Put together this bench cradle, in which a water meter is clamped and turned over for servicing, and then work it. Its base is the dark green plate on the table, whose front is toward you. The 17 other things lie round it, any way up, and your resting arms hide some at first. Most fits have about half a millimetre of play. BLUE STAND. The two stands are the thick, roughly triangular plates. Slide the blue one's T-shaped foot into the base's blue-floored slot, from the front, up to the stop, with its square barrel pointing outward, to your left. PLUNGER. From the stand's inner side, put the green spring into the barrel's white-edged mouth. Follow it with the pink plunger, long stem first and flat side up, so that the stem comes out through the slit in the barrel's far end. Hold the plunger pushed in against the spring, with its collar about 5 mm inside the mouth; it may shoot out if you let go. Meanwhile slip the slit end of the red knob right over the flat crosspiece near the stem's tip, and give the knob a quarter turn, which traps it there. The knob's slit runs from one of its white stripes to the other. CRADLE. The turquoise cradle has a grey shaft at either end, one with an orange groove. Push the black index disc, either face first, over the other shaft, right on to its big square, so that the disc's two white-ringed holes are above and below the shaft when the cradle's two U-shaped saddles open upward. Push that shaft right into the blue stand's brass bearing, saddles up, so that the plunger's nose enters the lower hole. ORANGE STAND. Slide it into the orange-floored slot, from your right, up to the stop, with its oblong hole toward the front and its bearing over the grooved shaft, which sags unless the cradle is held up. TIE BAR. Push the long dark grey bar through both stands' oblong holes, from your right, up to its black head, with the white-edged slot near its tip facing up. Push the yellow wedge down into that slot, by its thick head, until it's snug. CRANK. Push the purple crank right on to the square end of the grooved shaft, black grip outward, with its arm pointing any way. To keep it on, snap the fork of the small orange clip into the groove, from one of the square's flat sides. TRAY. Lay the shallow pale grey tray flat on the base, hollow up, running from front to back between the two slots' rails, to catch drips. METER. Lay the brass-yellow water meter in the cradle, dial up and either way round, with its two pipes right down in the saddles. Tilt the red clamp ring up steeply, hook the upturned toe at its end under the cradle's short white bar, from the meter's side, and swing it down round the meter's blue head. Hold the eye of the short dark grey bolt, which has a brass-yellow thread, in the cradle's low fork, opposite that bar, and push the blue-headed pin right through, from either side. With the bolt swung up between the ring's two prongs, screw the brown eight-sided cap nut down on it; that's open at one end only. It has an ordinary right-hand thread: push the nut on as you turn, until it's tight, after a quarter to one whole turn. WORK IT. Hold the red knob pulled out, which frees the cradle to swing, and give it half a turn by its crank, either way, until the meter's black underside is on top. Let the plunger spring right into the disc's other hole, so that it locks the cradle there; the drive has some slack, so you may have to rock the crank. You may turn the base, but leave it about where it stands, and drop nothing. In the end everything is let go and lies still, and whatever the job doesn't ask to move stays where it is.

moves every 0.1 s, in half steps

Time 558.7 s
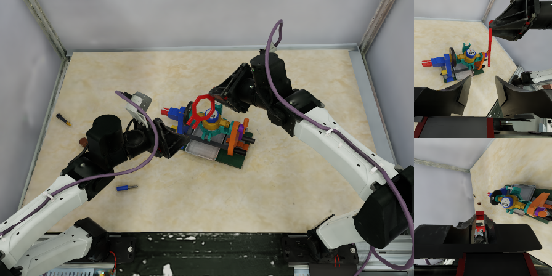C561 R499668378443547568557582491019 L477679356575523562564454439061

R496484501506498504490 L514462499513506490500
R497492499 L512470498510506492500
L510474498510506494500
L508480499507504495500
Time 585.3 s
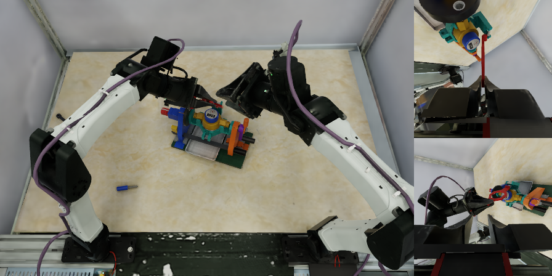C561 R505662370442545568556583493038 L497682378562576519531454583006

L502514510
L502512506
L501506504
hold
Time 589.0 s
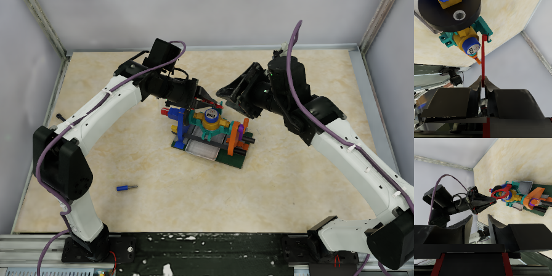C561 R505662370442545568556583493038 L498684379562576519531454583006

L503518507
L503518507
L503518507
L502516506
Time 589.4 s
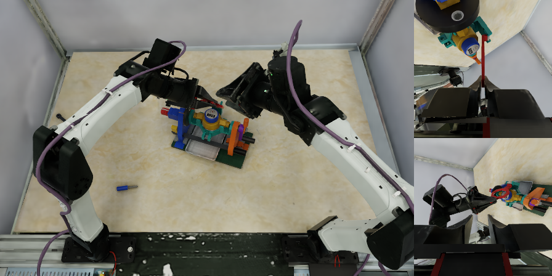C561 R505662370442545568556583493038 L498684379563575520531453583006

L501516504
L501516504
L501510502
hold
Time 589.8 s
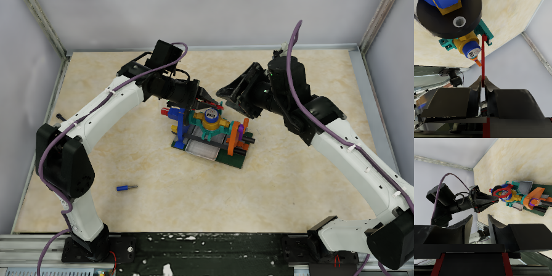C561 R505662370442545568556583493038 L498687380562576519531454583006

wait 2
L504490509504500499494
L510482520509498496494
L512478521526498490494
L515474522543498483494
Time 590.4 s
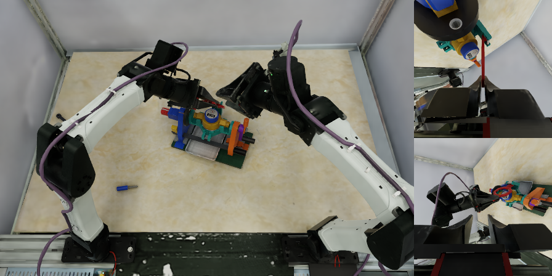C561 R505662370442545568556583493038 L499687381563575521530451582006

L508478510554498479495
L499474498560498479494
L500474494562496478494
L502472493565496479494
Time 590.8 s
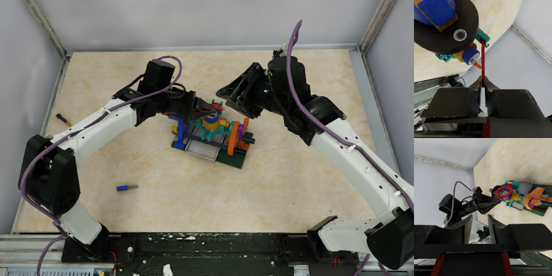C561 R505662370442545568556583493038 L498691379569563535525433570006

L502472493564496477494
L500472494562496478494
L500472496560494479494
L501472497557494480494
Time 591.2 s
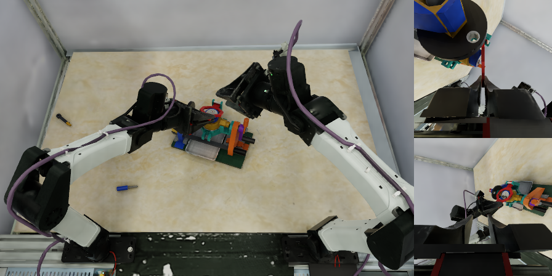C561 R505662370442545568556583493038 L496694375574548547520418553006

L502470499555494481494
L502468499555496481494
L500486496545496485494
L498506490536496488494
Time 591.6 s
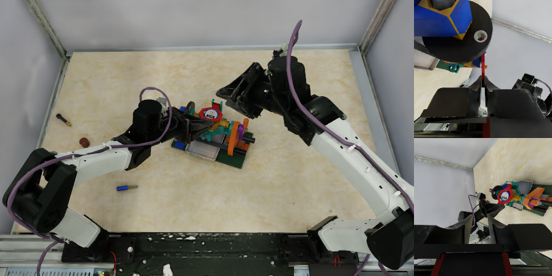C561 R505662370442545568556583493038 L496697373576534555514408537006

L500502496525496492494
L503498501516496496494
L503494503508496499494
L503492503506496500494
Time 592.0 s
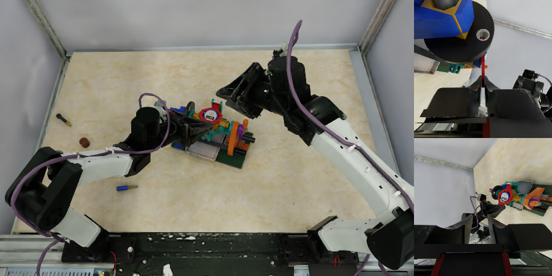C561 R505662370442545568556583493038 L495698372577529557512406532006

L503494503506496500494
L503492503506496500494
L503492503506496500494
L503492503
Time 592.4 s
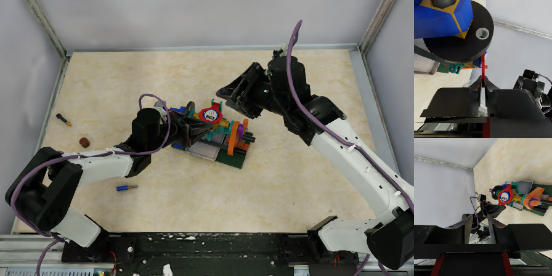C561 R505662370442545568556583493038 L496698372576529558512406531006

L501492502
L501492502
L501494502
L501494502
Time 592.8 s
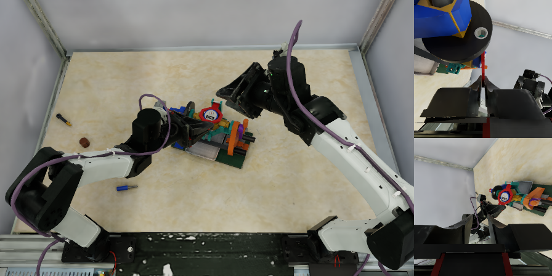C561 R505662370442545568556583493038 L496698372576528559512405530006

L501494502
L500496500
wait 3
L501494502505502496494
L501490502510502494494
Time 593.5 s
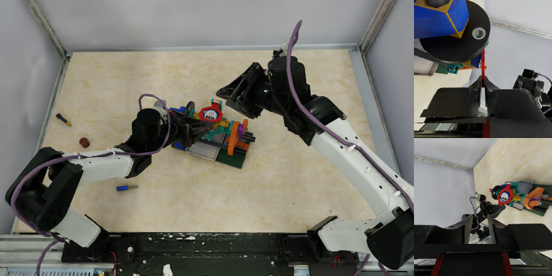C561 R505662370442545568556583493038 L496697373576527559511405528006

L501494502512502493494
L499500503511502496494
L499500503511502496494
L499500503511502496494
